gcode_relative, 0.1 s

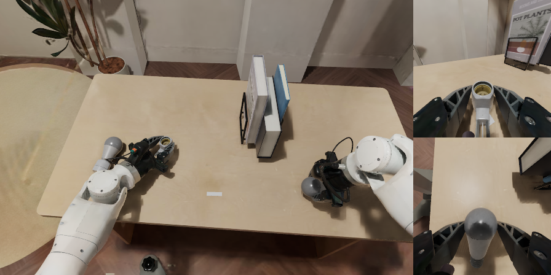R 537 -228 49, 10 29 -95, 99 9 13, 58. L 620 234 38, 87 -42 -25, -43 -90 0, 39. Camera 175 23 770, 55 10 -83, 17 -99 0

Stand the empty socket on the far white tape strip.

T1 G91 G1 X0.3 Y-0.3 Z-3.3 A0.0 B0.0 C0.0 S16.8
T2 G91 G1 X0.1 Y0.7 Z-2.2 A0.0 B0.0 C0.0 S0.0
